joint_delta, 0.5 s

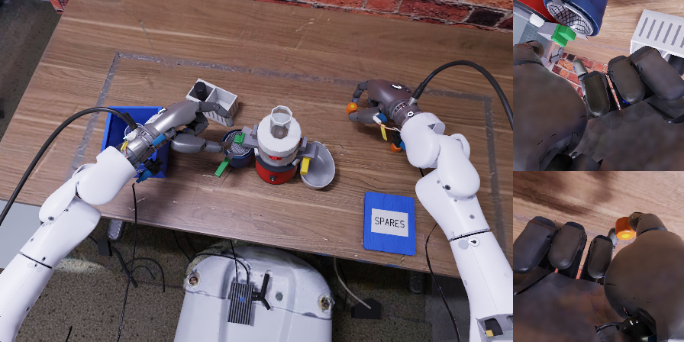R joints -31 -34 -32 -82 -35 -9 24, 676 -159 59, 8 33 -94, -97 23 0, 19, tips -48 -149 228, -47 -177 231, -20 -138 138, 3 -141 131, 16 -149 122. L joints 64 37 10 -100 11 -11 -10, 517 119 135, 2 -80 -61, 99 11 -11, 42, tips -73 145 213, -71 196 214, -36 150 119, -14 155 117, 2 161 108. Camera 187 0 810, 36 6 -93, 17 -99 0

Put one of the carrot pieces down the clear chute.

R497461523392523514588481r500500500 L563476470403465642496510t498496501i498504500l500500500
